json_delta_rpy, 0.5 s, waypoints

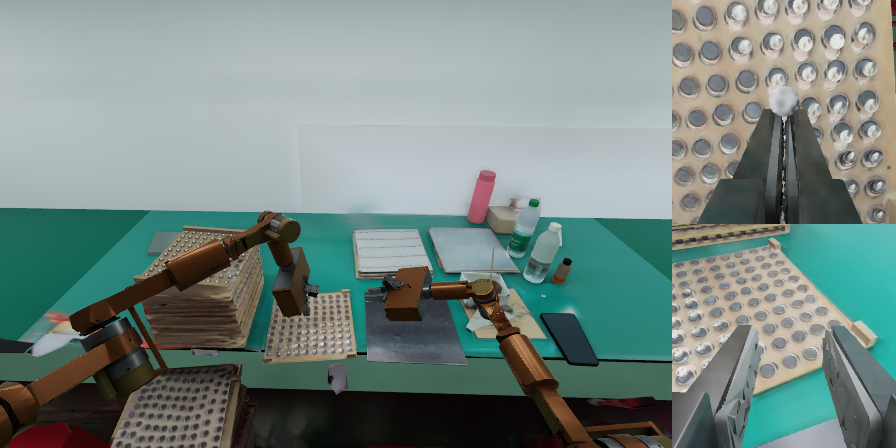R 792 -93 111, 35 84 -42, 93 -38 1, 21. L 744 82 99, -1 -24 -97, -100 6 0, 0. Base. Camera 158 0 742, 84 0 -54, 1 -100 0

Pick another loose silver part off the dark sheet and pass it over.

{"right": {"position": {"x": 37.5, "y": -28.5, "z": -37.9}, "rotation": {"roll": -0.2, "pitch": 0.1, "yaw": -11.3}, "grip": 0.23}, "left": {"position": {"x": 1.4, "y": 39.8, "z": -29.0}, "rotation": {"roll": 8.4, "pitch": -1.3, "yaw": 0.9}}}
